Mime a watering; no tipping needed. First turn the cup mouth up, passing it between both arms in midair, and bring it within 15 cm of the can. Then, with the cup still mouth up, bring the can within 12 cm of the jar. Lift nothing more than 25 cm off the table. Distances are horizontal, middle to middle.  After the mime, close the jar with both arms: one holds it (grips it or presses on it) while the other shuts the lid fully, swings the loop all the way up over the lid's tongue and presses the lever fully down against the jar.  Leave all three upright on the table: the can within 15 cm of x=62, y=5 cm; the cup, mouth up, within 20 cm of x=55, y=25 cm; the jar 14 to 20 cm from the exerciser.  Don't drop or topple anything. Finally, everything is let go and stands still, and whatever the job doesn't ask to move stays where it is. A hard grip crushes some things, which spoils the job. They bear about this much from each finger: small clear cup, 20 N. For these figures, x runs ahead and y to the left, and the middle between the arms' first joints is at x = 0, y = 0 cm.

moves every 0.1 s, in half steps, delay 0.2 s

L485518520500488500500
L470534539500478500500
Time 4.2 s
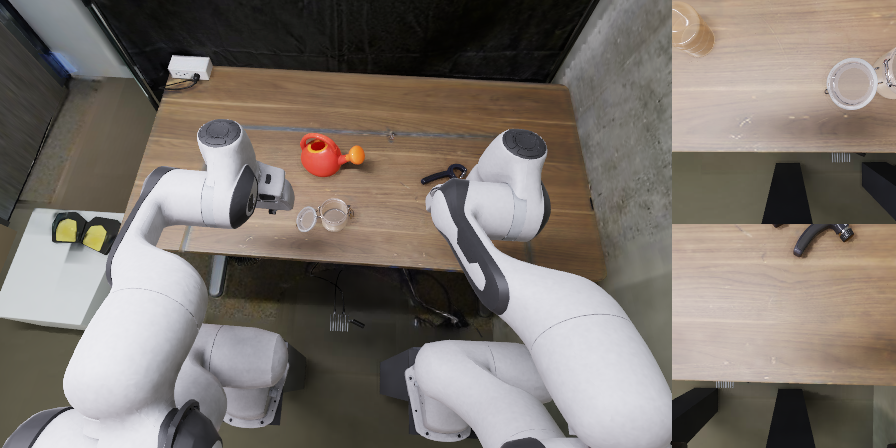C567 R573700341498600500600502494079e567615225 L452702347499600499599501490078e442615234

L459552556500468500500
L450566566498462499500
L448574571496460500500
L449572574494462499500
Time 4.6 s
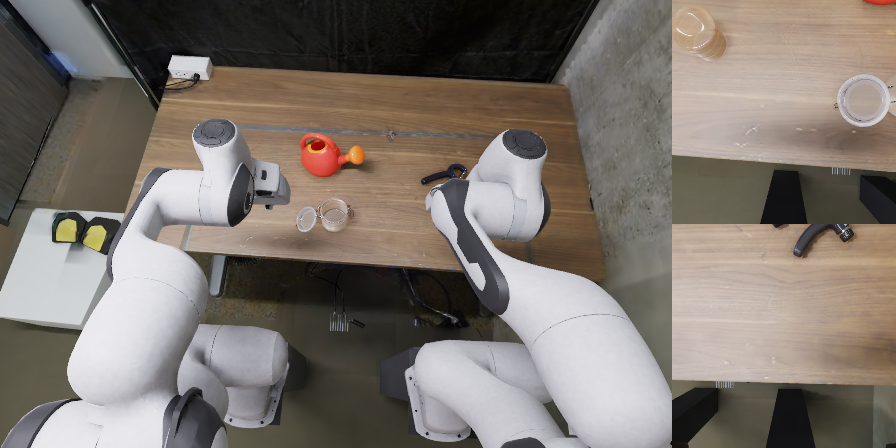C567 R573700341498600500600502494078e567615225 L448705353500600502600500502078e443613240

L450570577494462499500
L449568578496460500500
L449568578496460500500
L447568578496460500500
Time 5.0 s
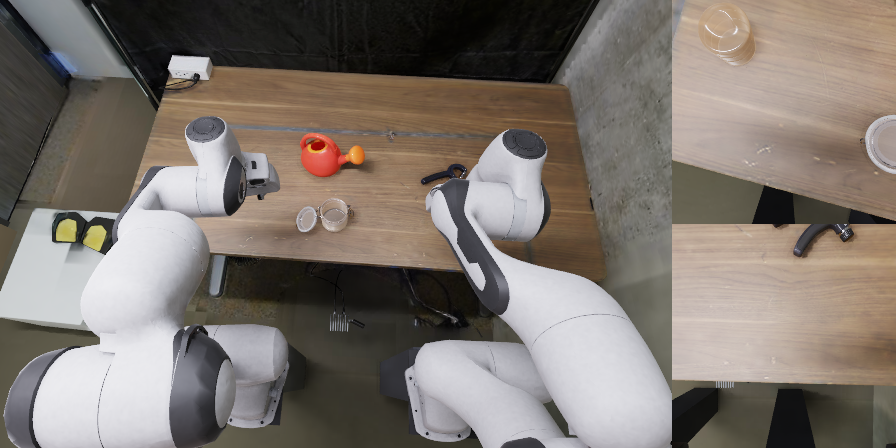C567 R573700341498600500600502494078e567615225 L441714362500600501598500521078e444610255

L447570578496460500500
L448568576497462501500
L448570576497462501500
L448570576497460501500
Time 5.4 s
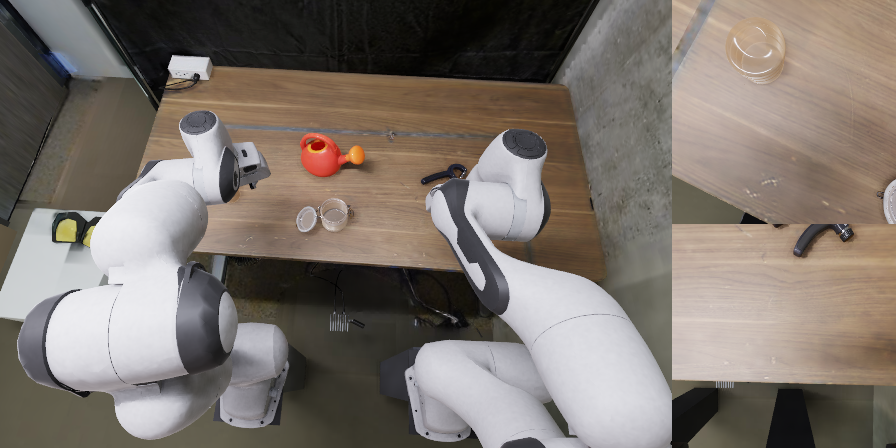C567 R573700341498600500600502494078e567615225 L434723372500600501592499539078e443609271

L448570576497460501500
L448572576497462501500
L448574576498462499500
L450574572498464499500
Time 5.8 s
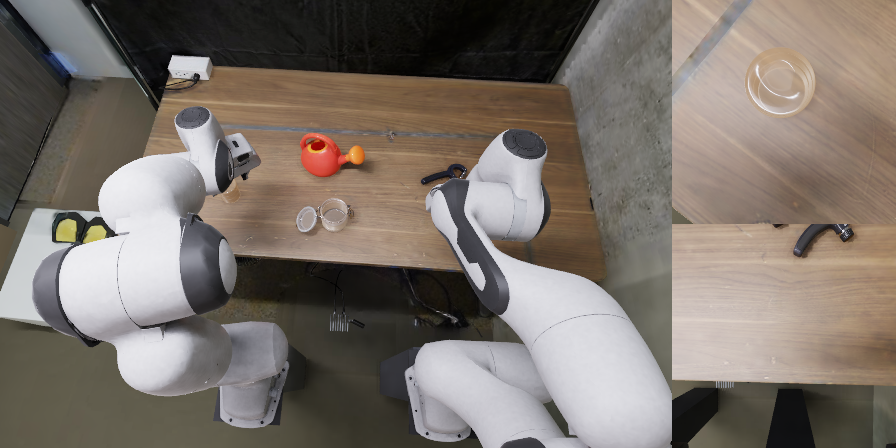C567 R573700341498600500600502494078e567615225 L426731381500600501583500556078e441611286

L463560556498472499500
L473558543498480499500
L482556532499486497500
L487554525499488497500
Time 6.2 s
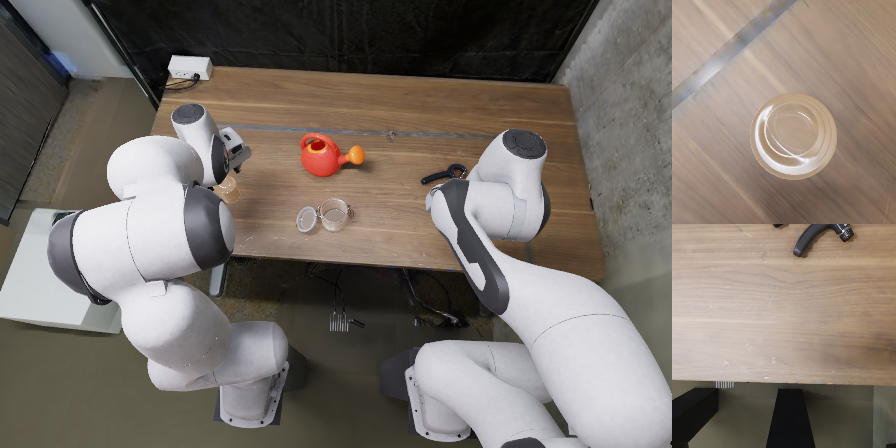C567 R573700341498600500600502494078e567615225 L420739389499600500575500567078e439615298

L487550521501490498500
L488544519500492500500
L488538517500492500500
L489534515500494500500
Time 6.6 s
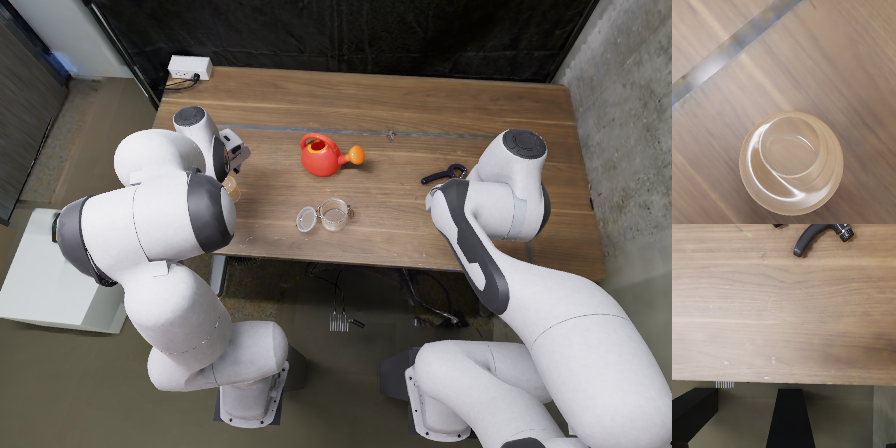C567 R573700341498600500600502494078e567615225 L419745392500600500573500569078e438618304

L490532513501494498500
L490532513501494498500
L490532513501494498500
L493528512
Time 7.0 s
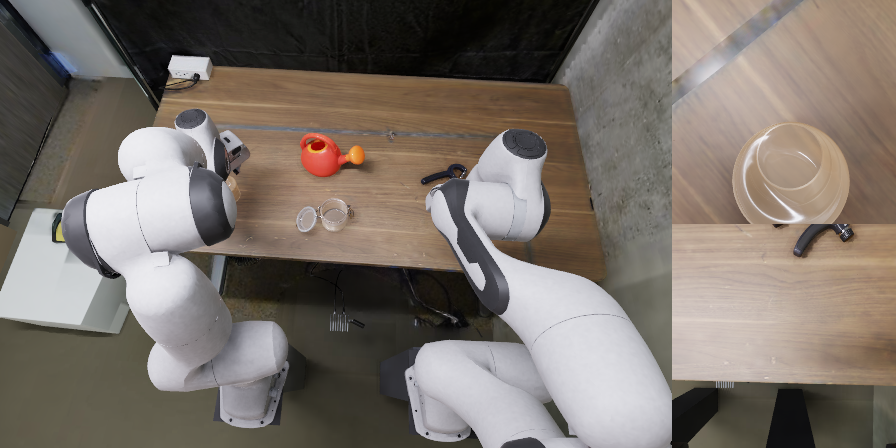C567 R573700341498600500600502494078e567615225 L418748393499600500572500570078e437620308

L493522510
L496518509
L497514507
L497512507
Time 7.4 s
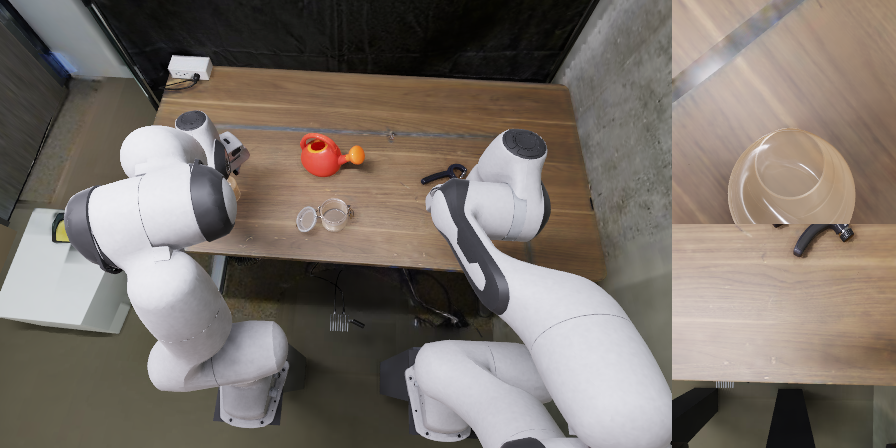C567 R573700341498600500600502494078e567615225 L417750393499600500571500570078e437621309

L498512506
L498512506
L498512506
L498512506
L498512506
L498512506
L496510505
L497508503
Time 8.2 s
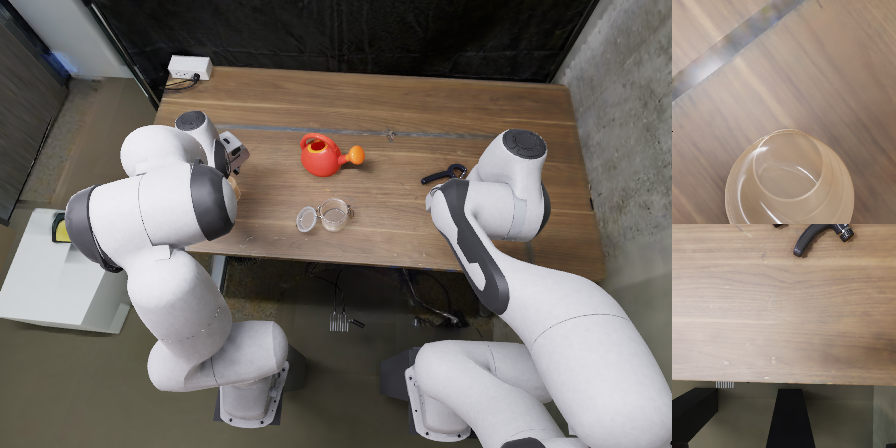C567 R573700341498600500600502494078e567615225 L417751394500600501570500571078e437621310

hold
hold
hold
hold
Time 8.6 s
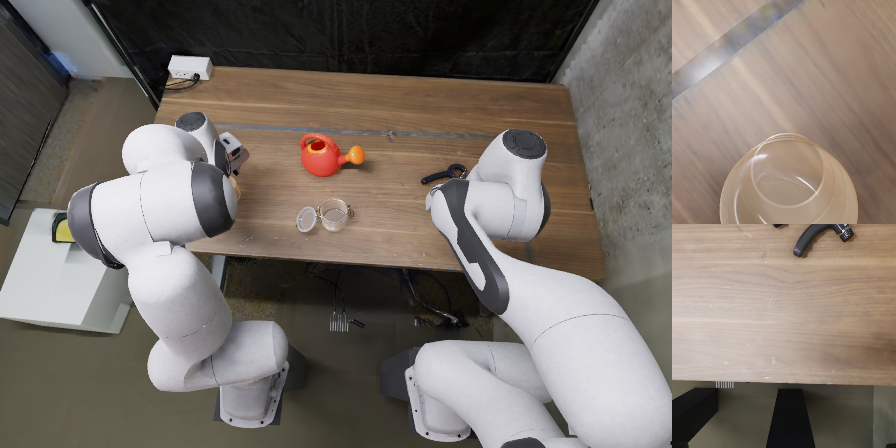C567 R573700341498600500600502494078e567615225 L417752394500600500570500571078e436622311

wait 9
L497514501
L496528505
L493538506
L494538504
L496540505
L498536506
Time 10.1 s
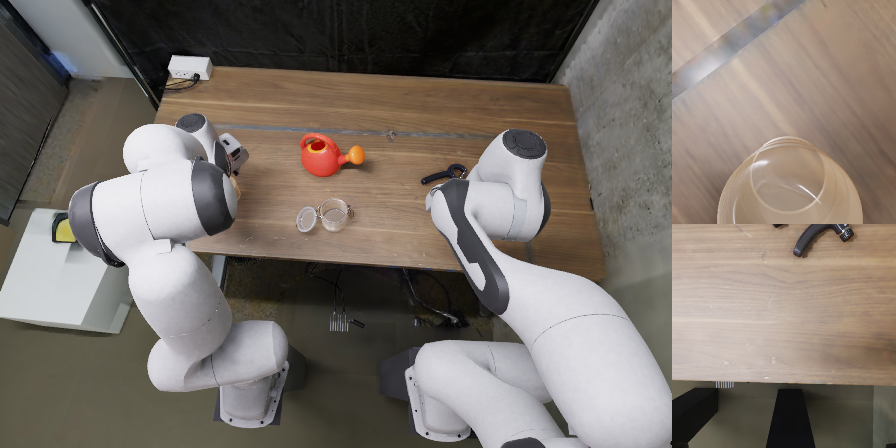C567 R573700341498600500600502494078e567615225 L416754394500600501570499572078e436623312

L499532508
L501532509
L501530509
L501530507
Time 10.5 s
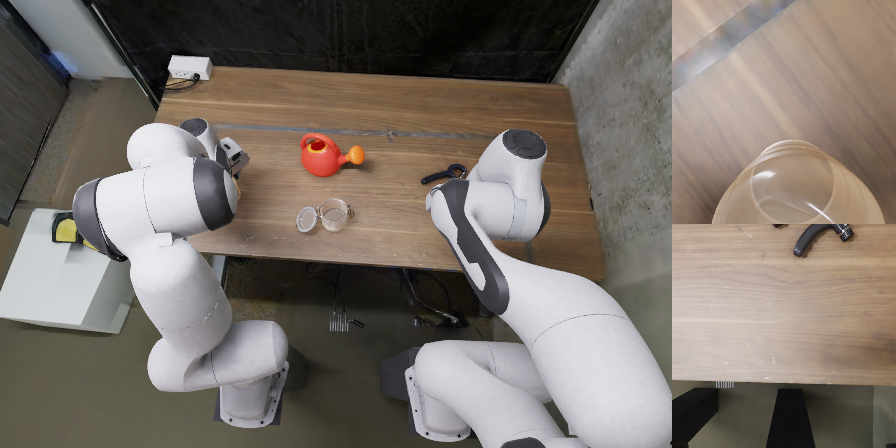C567 R573700341498600500600502494078e567615225 L416758394500600501570500572078e435625315

L501528507
L501522507
L501516507
L503512508
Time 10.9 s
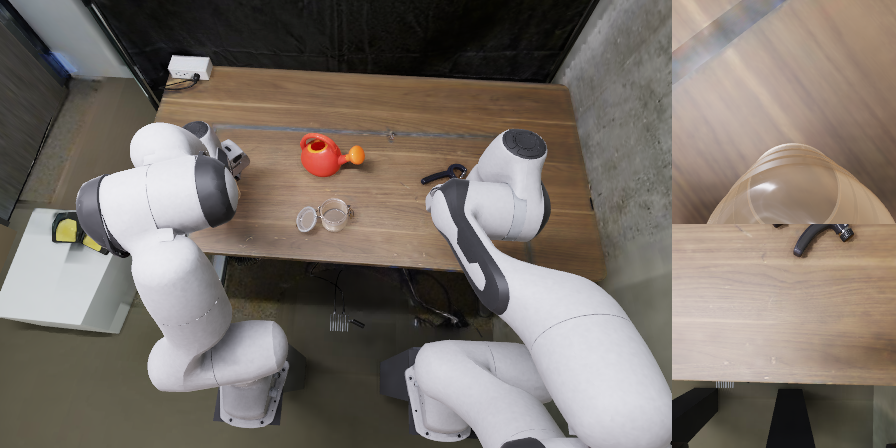C567 R573700341498600500600502494078e567615225 L416761394500600501570500572078e435626317

L503510508
L502508505
L503508503
L503508503
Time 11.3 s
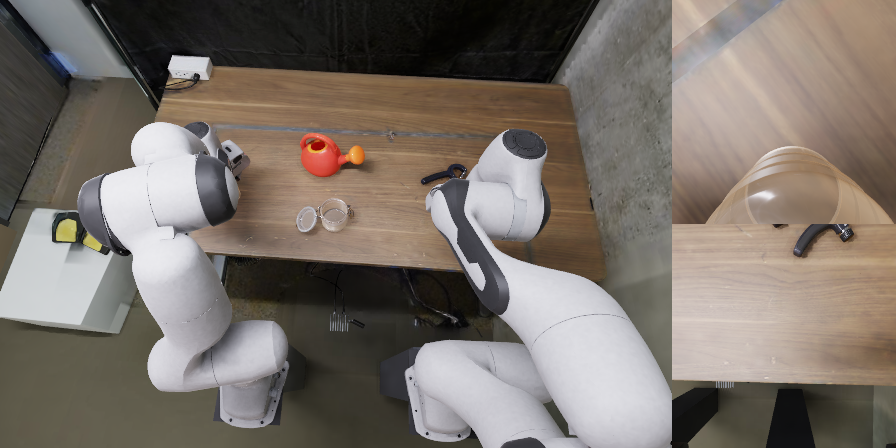C567 R573700341498600500600502494078e567615225 L416761395500600501570500572078e435627317

L503508503
L503508503
L503508503
L503506503
L503506503
L503504503
L501502503
hold
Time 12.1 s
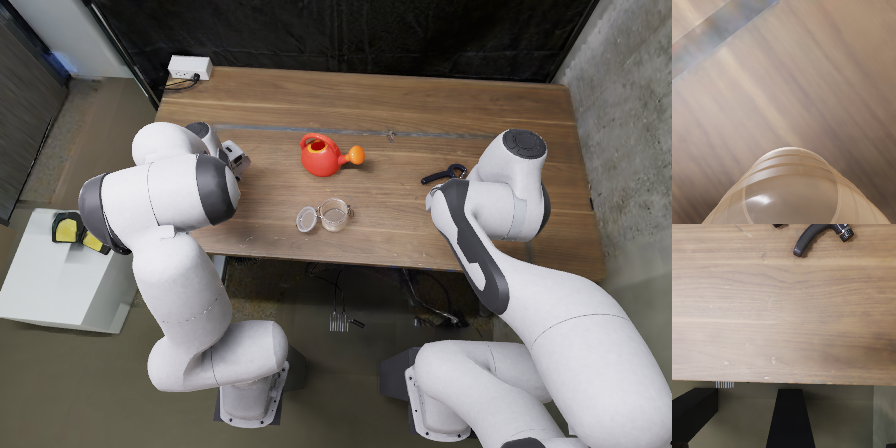C567 R573700341498600500600502494078e567615225 L416762395500600501570500571078e435627318

hold
L502502501498500499485
L502502501498500499485
hold
hold
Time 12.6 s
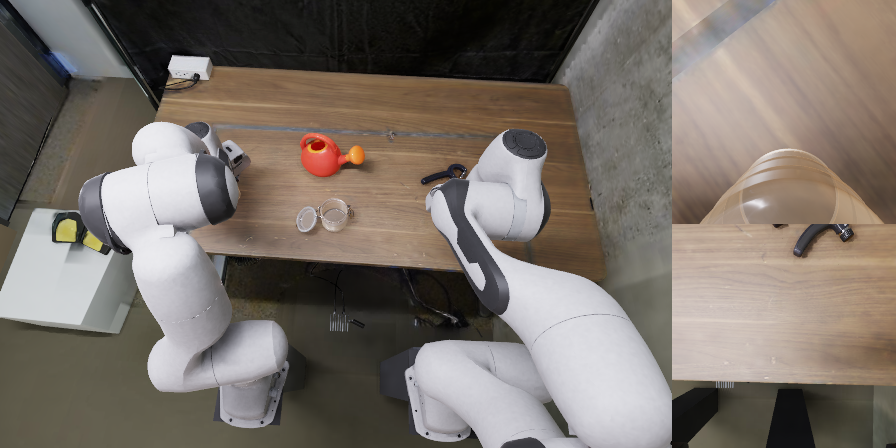C567 R573700341498600500600502494078e567615225 L416762395500600501570499571062e435628318

hold
hold
hold
hold
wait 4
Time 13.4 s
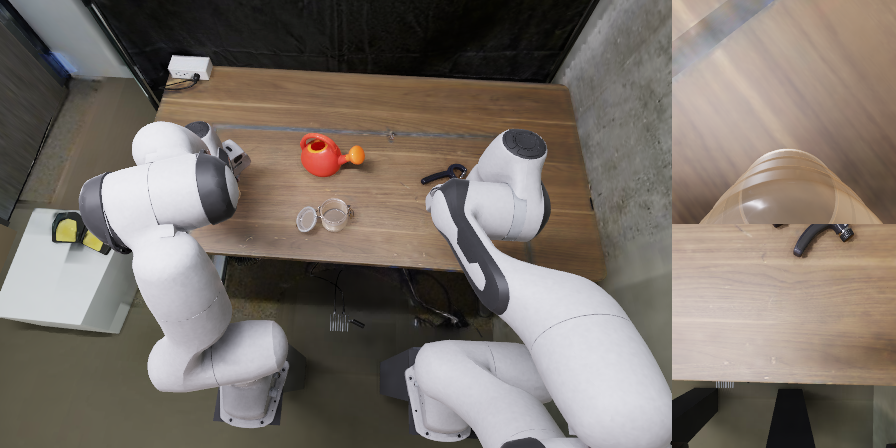C567 R573700341498600500600502494078e567615225 L416762395500600500570500571062e435628318

L501500498500500500506
L501500498500500500506
hold
L498496499
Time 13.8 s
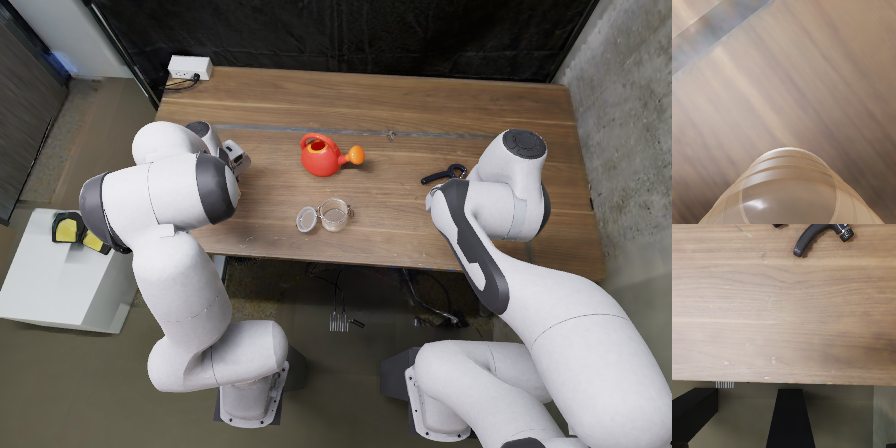C567 R573700341498600500600502494078e567615225 L416763395500600500570500571067e435628318

L497494501
L497492501
L497492501502500501494
L497492501502500501494
L497492501
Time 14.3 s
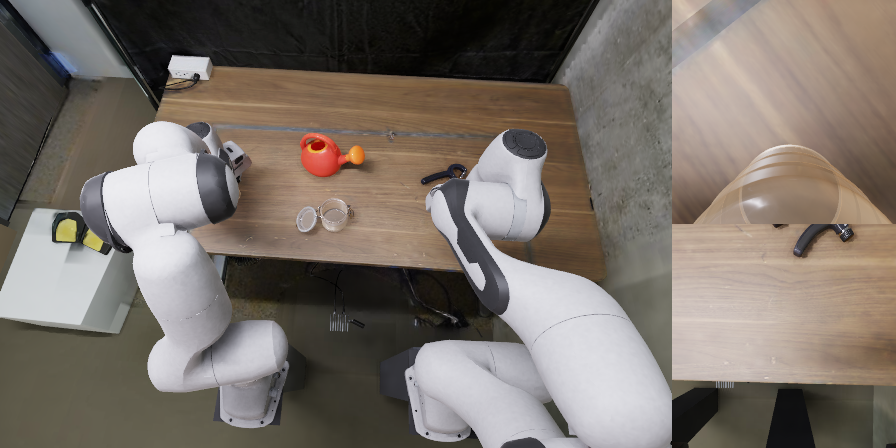C567 R573700341498600500600502494078e567615225 L416763395501600499570500571062e435628319

L497492501
L497492501
L497492501
L497492501
L497494501
L498494499
L498494499
L501494498
L501494498
L501494498
L501494498
L501494498
L501494498
L501494498
L501496498
L499498497
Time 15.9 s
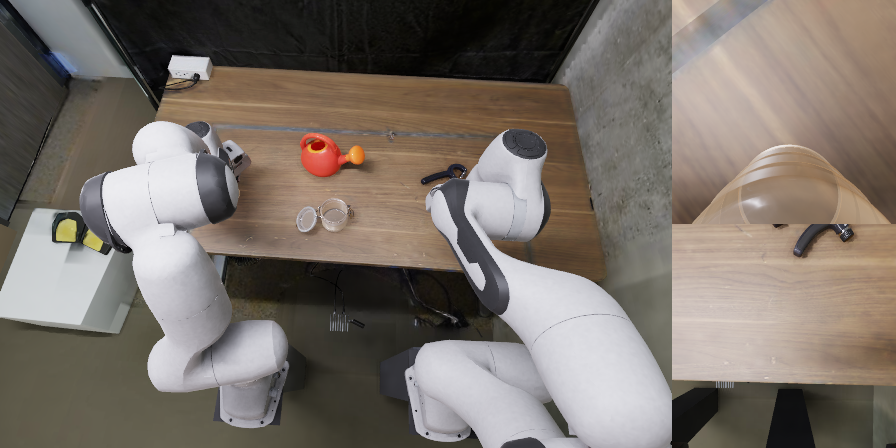C567 R573700341498600500600502494078e567615225 L416763395500600500570500571062e435628319

L500500496
L500500496
L500500496
L500500496
L500500496
L500500496
L500500496
L500500496
L500500496
L500500496
L500500496
hold
L501500498500500500506
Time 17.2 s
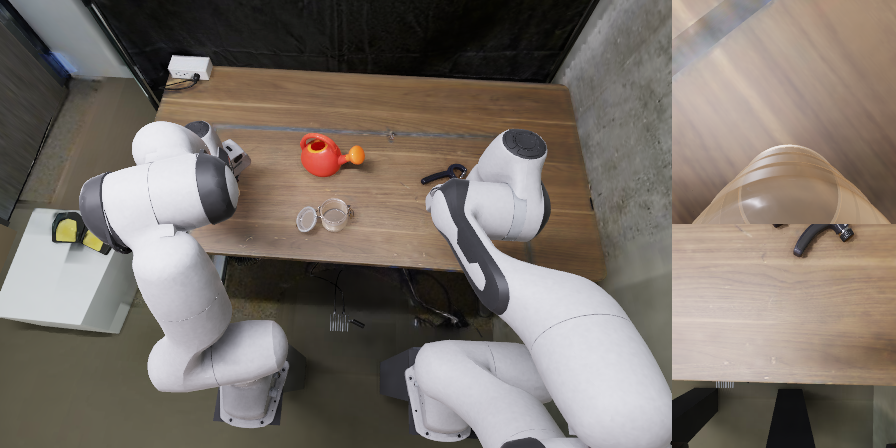C567 R573700341498600500600502494078e567615225 L416762395500600500570500571062e435628318

L500500500500500500506
hold
hold
hold
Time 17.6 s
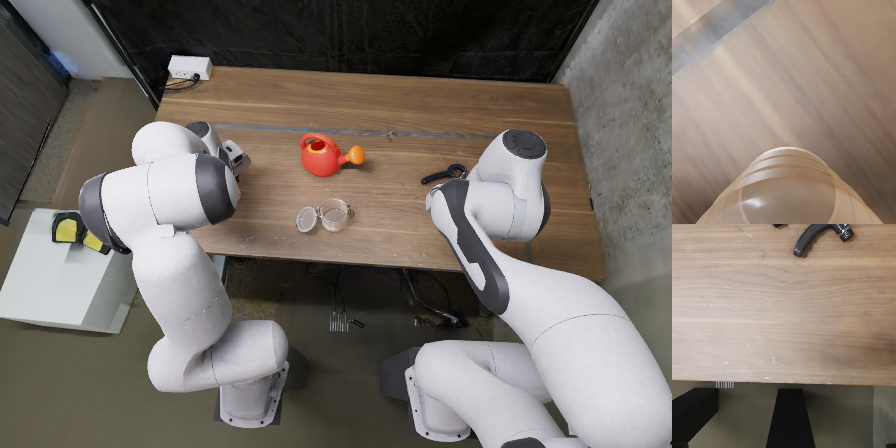C567 R573700341498600500600502494078e567615225 L416762395500600500570500571067e435628318

hold
L500500500500500500494
L500500500500500500494
hold
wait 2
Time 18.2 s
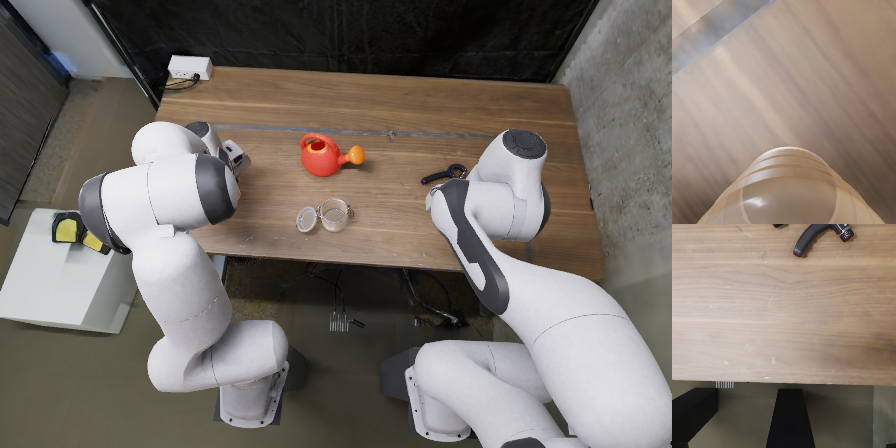C567 R573700341498600500600502494078e568615225 L416762395500600500570500571062e435627317

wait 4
R474508511504496510500 L500470500501500494500
R449516522510492522500 L502440501499500487500
R437522525512490527500 L503426499498500484500
R425532529513486531500 L503418497498500475500
R419540533513486536500 L505420498497498466500
R431538529510488533500 L506438501497500466500
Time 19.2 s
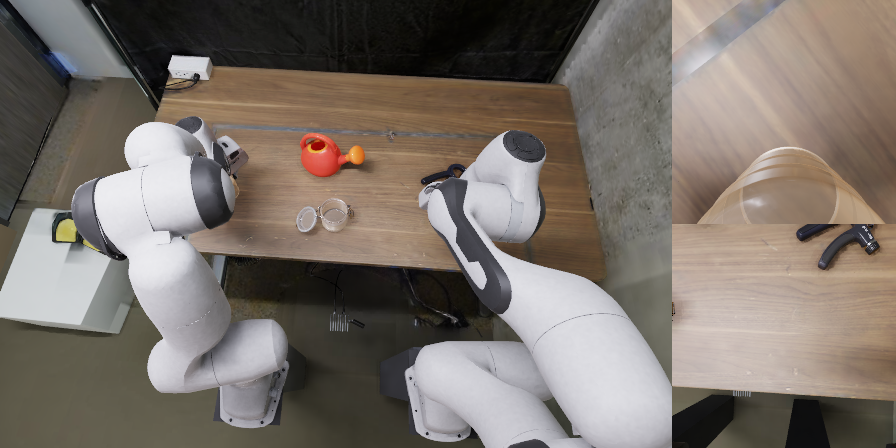C567 R564701345485599507599515499078e571615227 L416753395509600500570494571062e434624312

R428540530510486533500 L508446501496500464500
R425540533512486533500 L513450505495500461500
R433536530510488528500 L516460509495500465500
R429538533511488531500 L522460509496500464500
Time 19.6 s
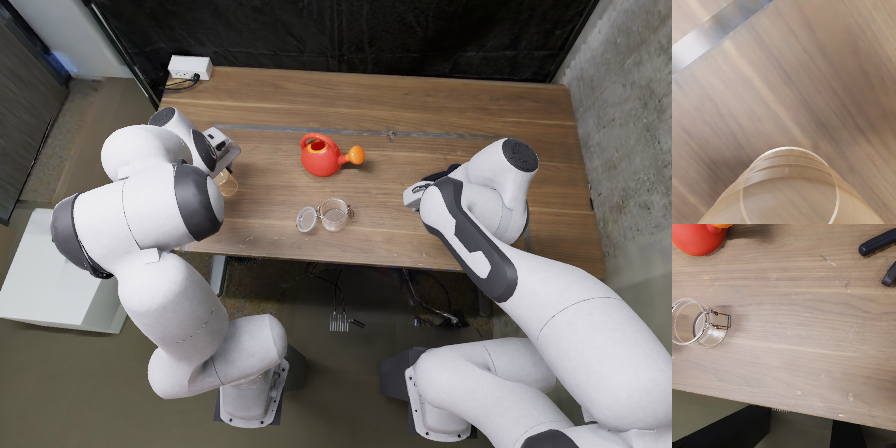C567 R554704349470595512595530506078e575613231 L417745393524597499568484572062e432620307

R424540535512486533500 L528462505498500460500
R435536531512488529500 L528466505498500464500
R434540533512488527500 L532468501498500464500
R428538537512488529500 L538470499497500462500
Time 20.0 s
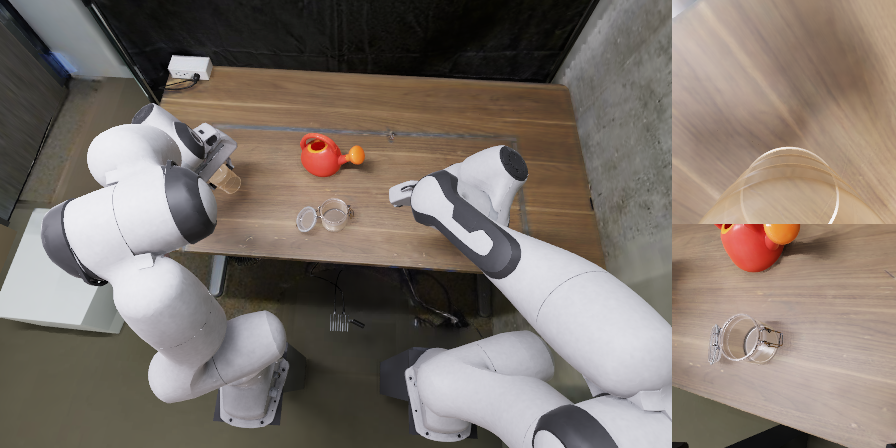C567 R543707353453587516588545514078e580612239 L420740392541591497564473572062e430620305

R435534535511488526500 L536474498498500464500
R431534540511488526500 L538476497497500462500
R428534547514488528500 L544476495498500460500
R437532547512488523500 L540478498498500464500
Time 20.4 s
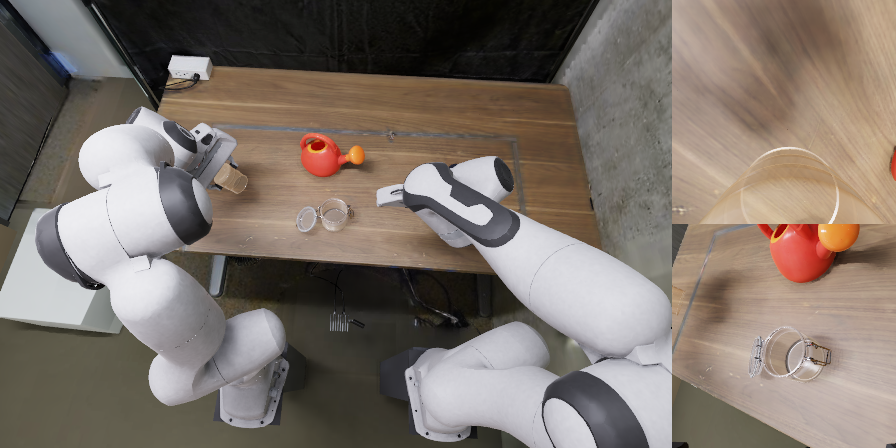C567 R531711356437575518577559524078e581610251 L426736390558581496557462573062e429619304

R431536549514488523500 L543480496499500462500
R424536550512488527500 L546480494498500460500
R433532545511488524500 L540486493496502464500
R430536548513488525500 L541488491496502464500
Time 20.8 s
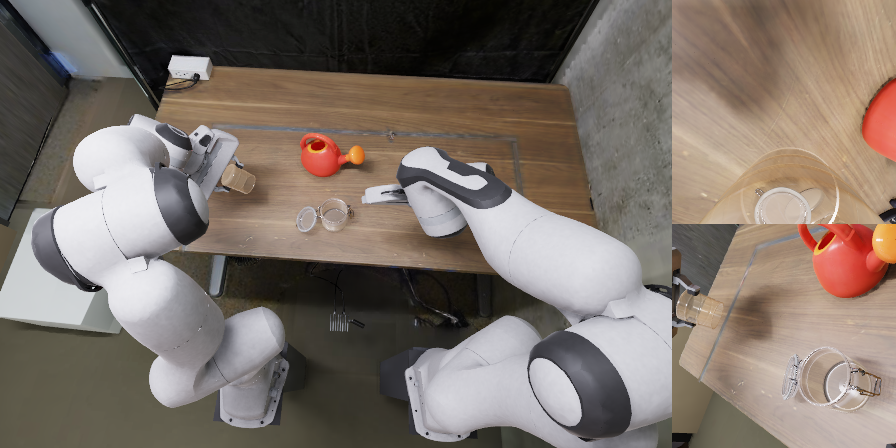C567 R522714360427565520567567531078e578609260 L432733388571571496551454573062e428620304

R424536550514488528500 L545492491496500459500
R433534545513488525500 L541496491496500464500
R428538547514488528500 L543496490495500461500
R422540550515488530500 L546494489496500457500
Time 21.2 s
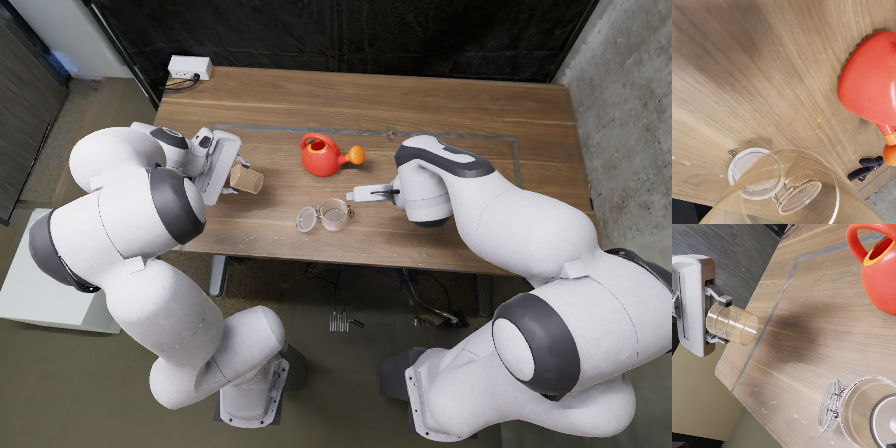C567 R511717364416552519554574540078e569610271 L438730385582558495542447573062e426620304

R431536545515490526500 L540494493497500462500
R428540546515488526500 L541494491496500459500
R420540546516488529500 L543490490496500457500
R426534540515490526500 L538492492497500462500
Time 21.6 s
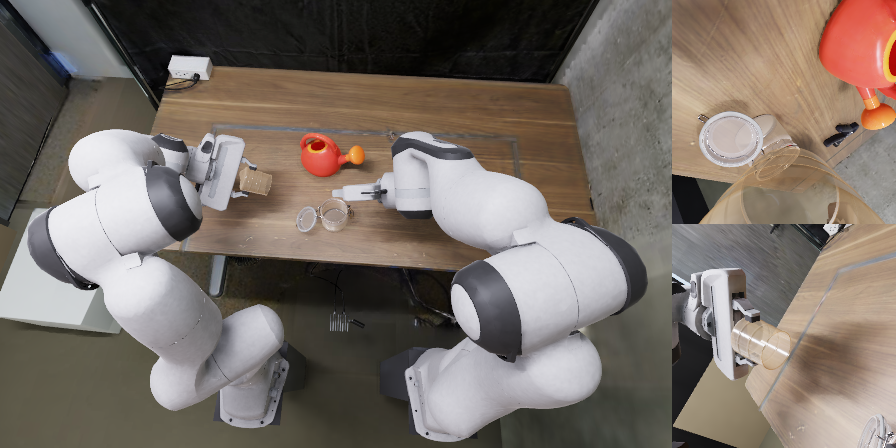C567 R501720369408537516540578548078e559613282 L444729382590542494533441574062e425621306

R419534537515490526500 L541492491497500462500
R421530534514490528500 L541490491495500461500
R424524531514490528500 L539490490495500461500
R448520526509494519500 L526494496497500471500
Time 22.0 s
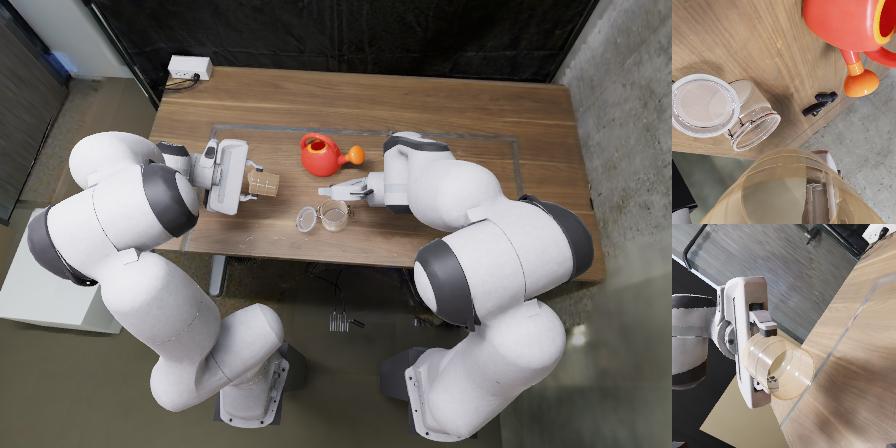C567 R490722372403521513525579556078e551618291 L450727380596526494522437575062e423623308

R458518523508494517500 L520496500498500475500
R464512519509496515500 L517496501497500477500
R464506517508496517500 L517494501497500477500
R465508516509498515500 L517496501499500478500
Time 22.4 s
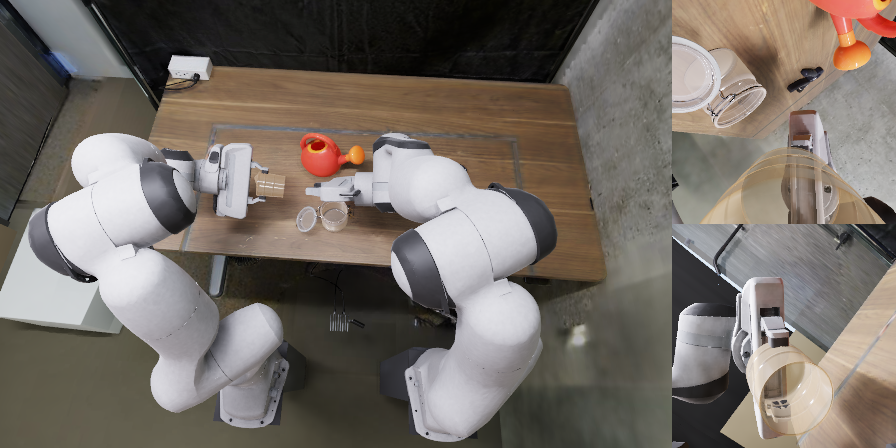C567 R481723374401511509514579560078e545623297 L455725378599514493515436575062e421625309

R470510513507498514500 L514496502498500480500
R475512513506500511500 L512498503499500482500
R477512514506500511500 L509498504499500482500
R477512514506500511500 L509498504499500482500
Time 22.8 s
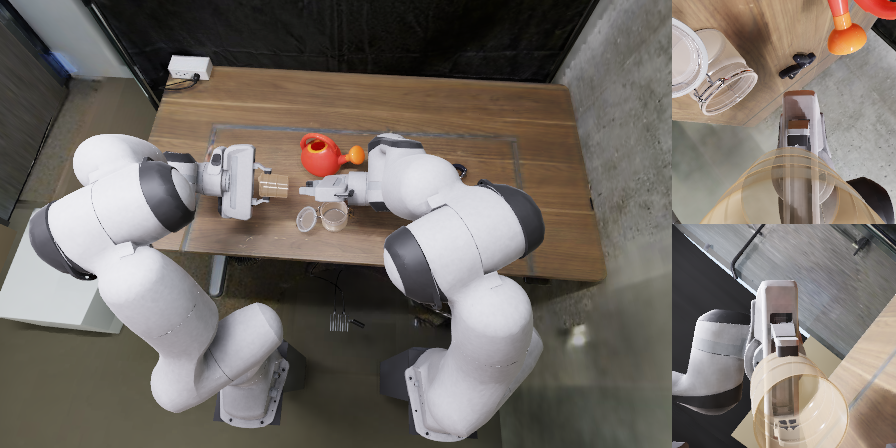C567 R478723374400506507509578562078e543624299 L457725377599509493511435576062e421625310

R477510514506498511500 L509496504497498481500
R481512514505500509500 L507498503497498486500
R487512514504500506500 L505500504498500488500
R493512512 L502500505498500490500
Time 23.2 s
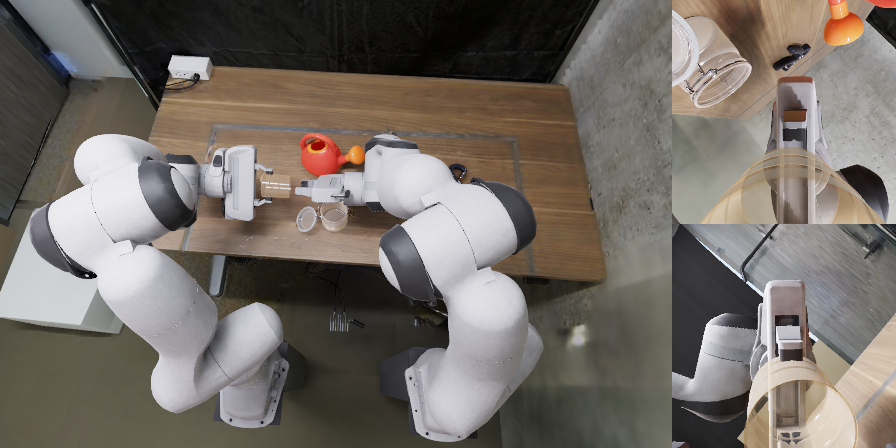C567 R475723374400503506506577564078e542626300 L458724376600504493508435576062e420626311

R497510512 L501498507498500490500
R498510510 L501498507498500490500
R498510510 L501498507498500490500
R496510509 L501500509498500490500
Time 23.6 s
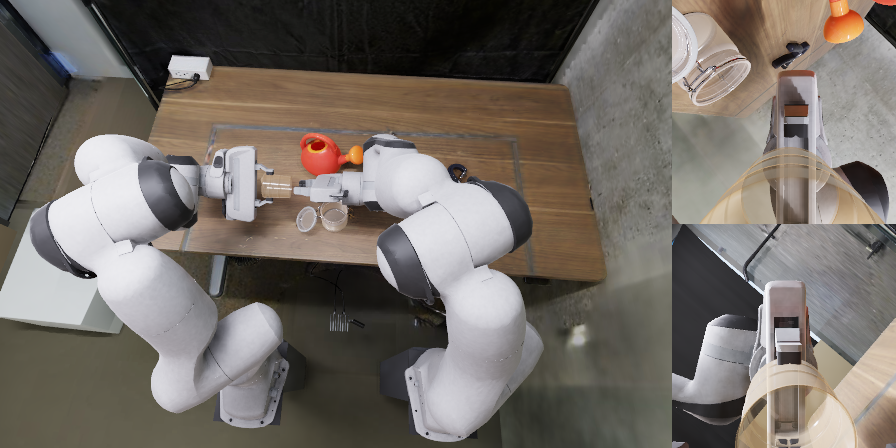C567 R474723375400502506506577564078e541627301 L458724376600504493508435576062e420626311

R496510509 L501500509498500490500
R496510509 L499502508499500493500
R497508507 L499500508499500493500
R498504504 L498500510501500494500
L498500510
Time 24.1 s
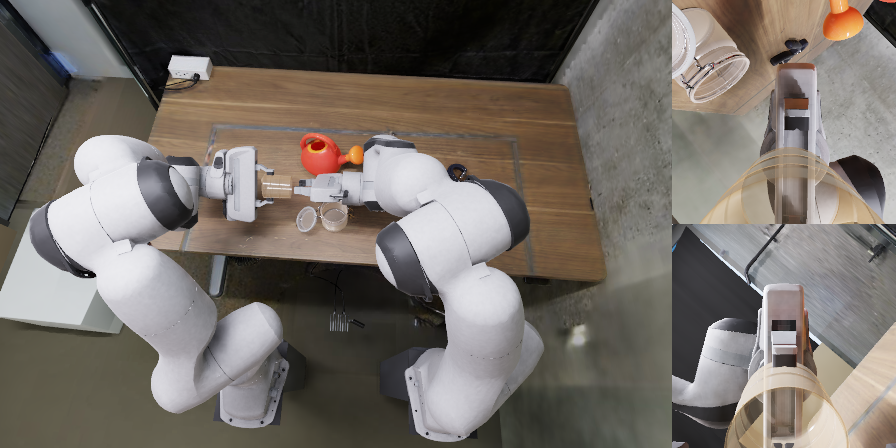C567 R474724376400501506505576565078e541628302 L458724376600502493507436576062e419626311

L500500511
R501494498 L500500511
R501494498 L501500509
R501496498 L499500508
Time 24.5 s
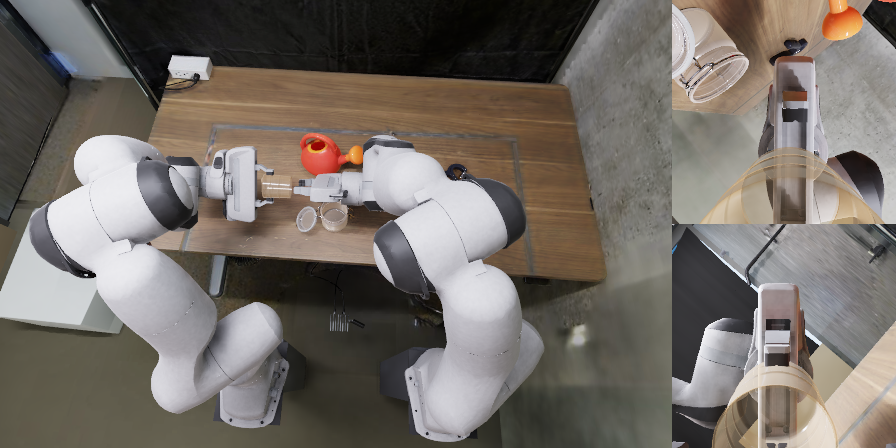C567 R474725376400501506504576565078e540628303 L458724376600502493506435576062e419627311

R501496498 L498500510
R501496498 L498500510
R501496498 L499500508
R501496498 L499500508
R501496498 L499500508
R501496498 L499500508
R501496498 L499500508
R501496498 L498500510
R501496498 L498502510
R501496498 L498502510
R501496498 L499500508
R501496498 L499500506
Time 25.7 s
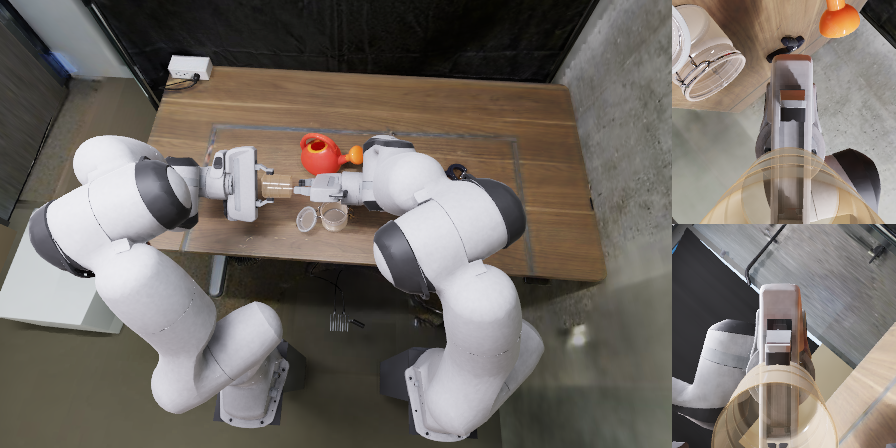C567 R474725376400501506504576565078e540628303 L458724376600500493505435576062e418627312

R501496498 L499498506
L498498504
R486500496 L498498504
R474502495 L498498506
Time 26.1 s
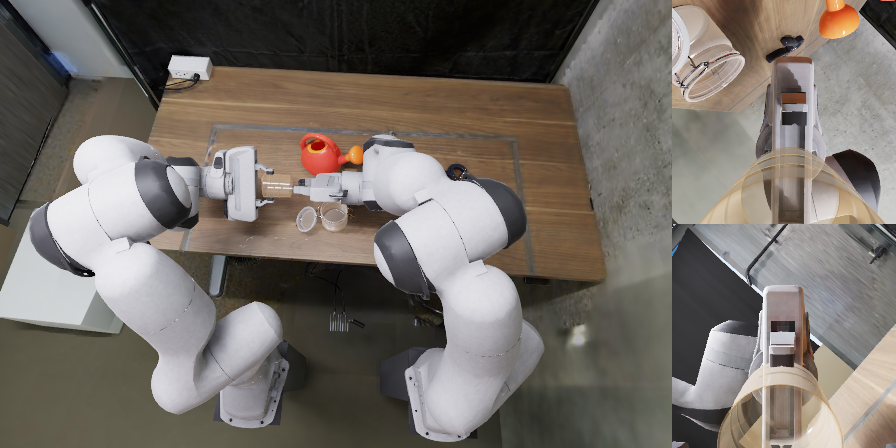C567 R474724376400500506504576565078e540628303 L458724377600500493505435576062e418628312

R465502496 L498500506
R470504498 L498500504
R471504501 L498500504
R475506502 L500500504
